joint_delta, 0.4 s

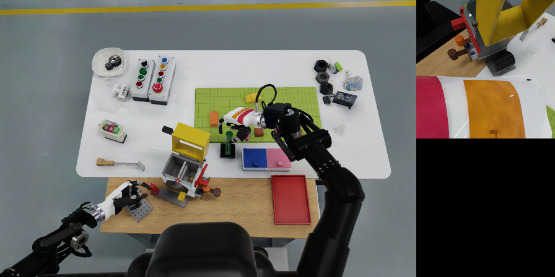R joints 83 -23 -3 52 -71 26 25, 479 -64 192, -50 58 -64, 75 66 1, 38, tips -71 108 181, -80 174 201, -69 120 145, -87 120 134, -108 124 127. L joints 6 69 -49 -115 20 -1 -6, 293 185 175, 17 -94 29, 72 -8 -69, 34, tips -1 139 171, 4 197 183, 17 144 132, 32 153 122, 53 161 116. Camera 19 -29 1207, 41 2 -91, 2 -100 -2

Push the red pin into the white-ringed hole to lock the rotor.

R500500500500500500500505t500500500i500500500 L461428514607683478411505t500501500i500500500r500500500
